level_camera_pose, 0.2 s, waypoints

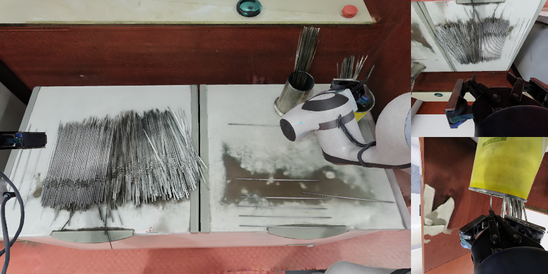R 509 649 531, 82 11 56, -57 25 79, 3. L -396 517 260, 1 88 48, -100 2 -2, 88. Camera 918, 1 89 46, 100 -1 0
R627662383582511556443525579003 L401629315501588548400502498088

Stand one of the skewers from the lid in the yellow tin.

R627662382582507557443524579000
